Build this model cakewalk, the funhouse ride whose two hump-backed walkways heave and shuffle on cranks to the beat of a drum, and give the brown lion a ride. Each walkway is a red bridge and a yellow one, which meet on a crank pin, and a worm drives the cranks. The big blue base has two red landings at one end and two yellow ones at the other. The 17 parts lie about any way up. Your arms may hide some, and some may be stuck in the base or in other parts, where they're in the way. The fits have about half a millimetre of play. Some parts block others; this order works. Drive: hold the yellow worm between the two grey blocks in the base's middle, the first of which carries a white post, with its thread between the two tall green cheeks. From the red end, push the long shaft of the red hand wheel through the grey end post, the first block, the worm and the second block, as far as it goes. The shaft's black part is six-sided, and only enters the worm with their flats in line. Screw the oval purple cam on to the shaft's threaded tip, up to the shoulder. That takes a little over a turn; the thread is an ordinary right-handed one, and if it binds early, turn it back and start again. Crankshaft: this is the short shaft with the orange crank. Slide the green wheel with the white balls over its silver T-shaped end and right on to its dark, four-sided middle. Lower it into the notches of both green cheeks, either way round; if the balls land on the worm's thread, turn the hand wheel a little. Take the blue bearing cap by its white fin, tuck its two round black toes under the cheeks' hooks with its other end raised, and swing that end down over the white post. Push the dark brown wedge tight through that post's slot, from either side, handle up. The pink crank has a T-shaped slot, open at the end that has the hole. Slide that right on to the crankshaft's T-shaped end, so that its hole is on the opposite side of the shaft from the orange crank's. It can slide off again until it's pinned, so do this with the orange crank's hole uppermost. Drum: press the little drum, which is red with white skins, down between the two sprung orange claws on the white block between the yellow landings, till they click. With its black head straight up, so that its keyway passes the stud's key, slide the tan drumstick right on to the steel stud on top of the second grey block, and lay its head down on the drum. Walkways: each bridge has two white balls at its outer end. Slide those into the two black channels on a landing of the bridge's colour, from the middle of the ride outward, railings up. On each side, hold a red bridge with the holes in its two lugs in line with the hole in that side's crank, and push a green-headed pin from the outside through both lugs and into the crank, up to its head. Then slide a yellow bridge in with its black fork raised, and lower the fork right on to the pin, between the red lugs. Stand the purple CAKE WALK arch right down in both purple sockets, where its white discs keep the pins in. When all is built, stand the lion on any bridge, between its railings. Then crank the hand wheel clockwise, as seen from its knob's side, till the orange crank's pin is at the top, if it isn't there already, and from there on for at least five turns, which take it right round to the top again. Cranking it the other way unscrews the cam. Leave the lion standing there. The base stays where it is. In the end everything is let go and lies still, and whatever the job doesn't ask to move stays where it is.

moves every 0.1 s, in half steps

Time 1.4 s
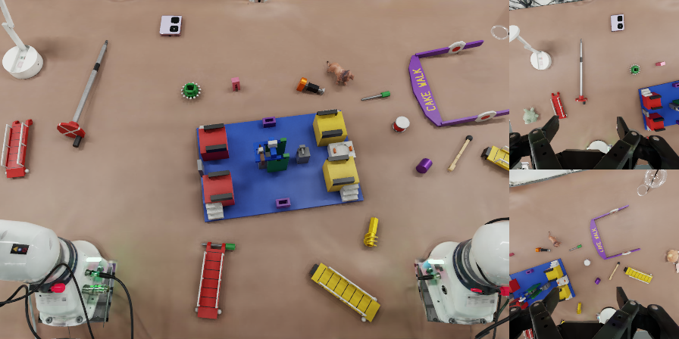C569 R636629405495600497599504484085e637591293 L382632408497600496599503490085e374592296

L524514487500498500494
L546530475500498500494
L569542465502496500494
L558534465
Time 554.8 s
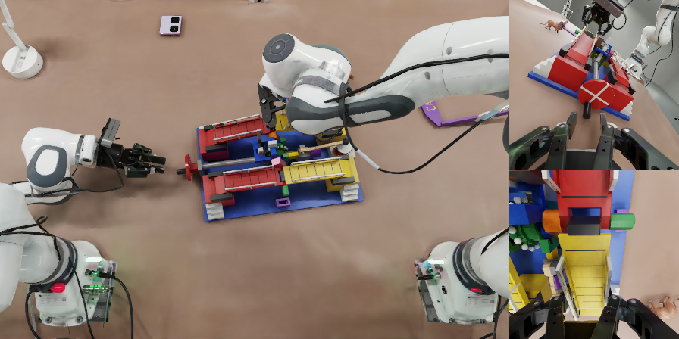C569 R537732375528596504484500599052e606607315 L432745345593535491512448415038e291673281

R494500499501500494490
R492500500500500492490
R494502499500500492490
R494502499500500492490
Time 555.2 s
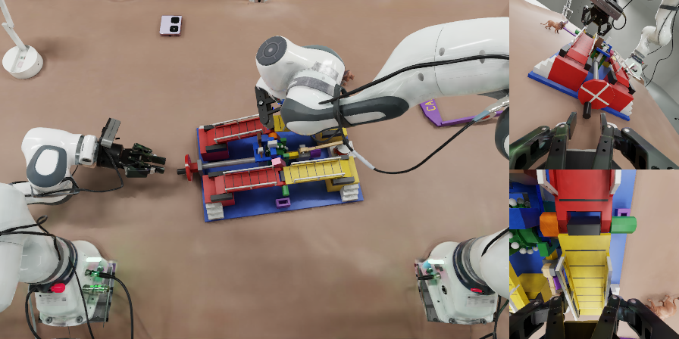C569 R536732375532595505484500599052e604608316 L432745345593535491512448415038e291673281

R494500499500500492490
R496498499
R496498499
R496498499
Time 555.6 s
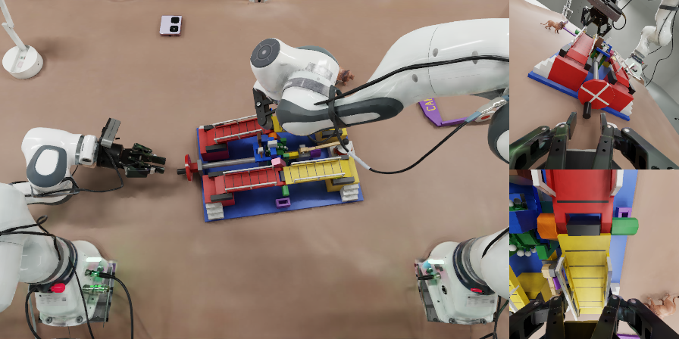C569 R536733375535594505484501599052e603610317 L432745345593535491512448415038e291673281

R496498499
R496498499
R496498499
R496498499
R496498499
R498498498
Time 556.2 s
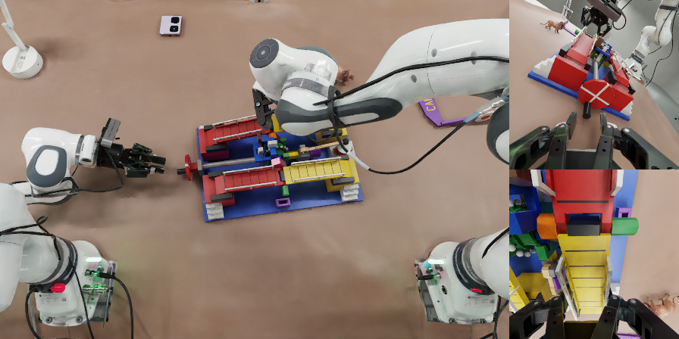C569 R536733375535593505484501599052e602610317 L432745345593535491512448415038e291673281

hold
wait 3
R498498498500500502526
R498498498500500502526
R498498498500500502526
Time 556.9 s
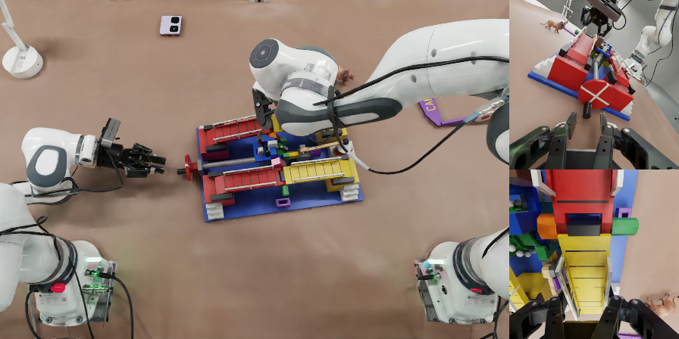C569 R536733375535593505484501599062e602610317 L432745345593535491512448415038e291673281

R498498498500500502522
R498494502500500502510
R501492506
R501492506
R501492506
R501492506
R501492506
R501492506
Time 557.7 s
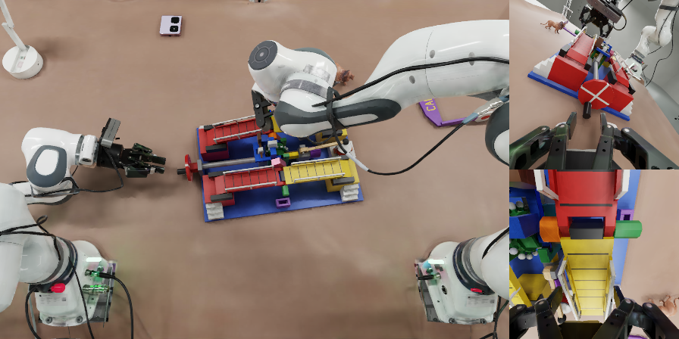C569 R535733374535593505484501599078e602610317 L432745345593535491512448415038e291673281

R501492506
R503494504
R502496502
R502496500
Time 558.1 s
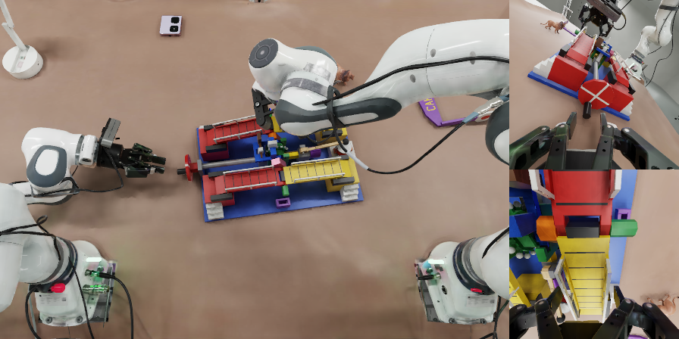C569 R535733375535594505484501599078e602610317 L432745345593535491512448415038e291673281

R502496498
R502496498
R502496498
R502496498
R502496498
R502496498
R502496498
R502496498
R502496498
R504498497
R504498497
R503500495
R503500495
R499480494
R495460493
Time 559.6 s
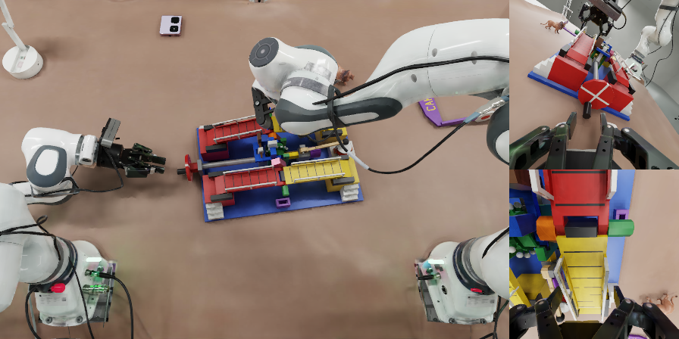C569 R535731376534594506484500599078e603609317 L432745345593535491512448415038e291673281

R493422493
R492394491
R518400507497500494494
R543420524497502493494
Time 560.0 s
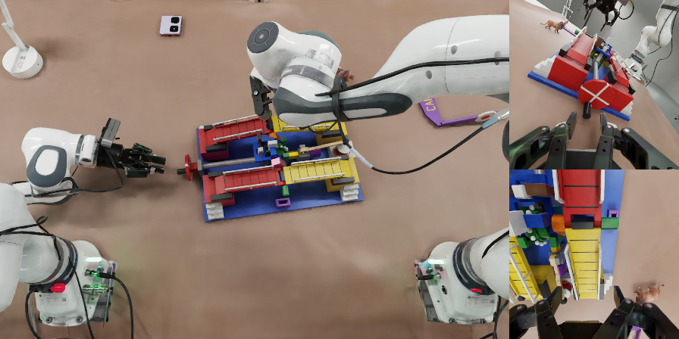C569 R535718377535593508484498599076e605606313 L432745345593535491512448415038e291673281

R557450532496502491494
R567478540494502491494
R572494546494502491495
R577500551496500491495
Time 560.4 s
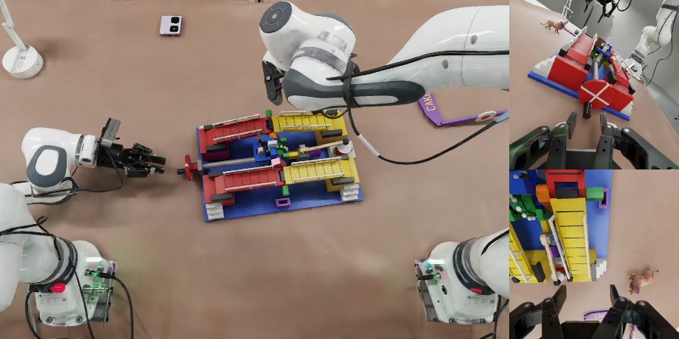C569 R544714384538592507485499599067e608604313 L432745345593535491512448415038e291673281

R562500537498500490500
R564498539498498490500
R569498542500498490500
R579498550502496489500
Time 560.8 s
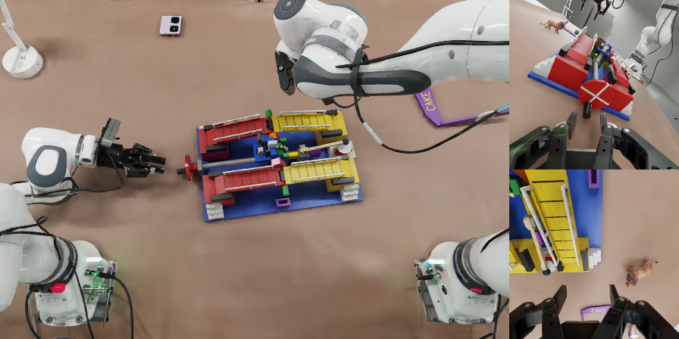C569 R553714391539592505486500599067e610604314 L432745345593535491512448415038e291673281

R569498540502498489500
R571498542502496489492
R574498545502496489492
R581500550502496489492
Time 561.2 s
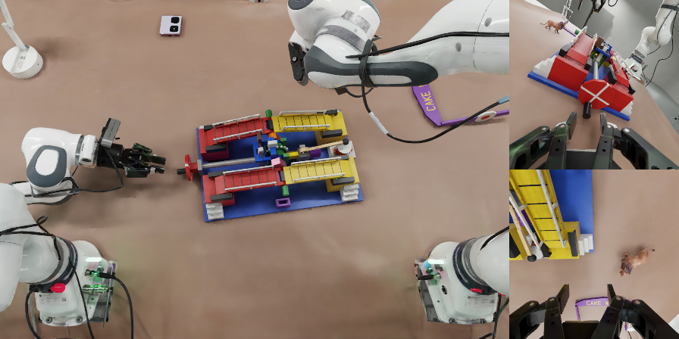C569 R562714398542590506486500599059e612604316 L432745345593535491512448415038e291673281

R567500540500496492500
R567502542501496494500
R568504546503496493500
R575504555502496491500
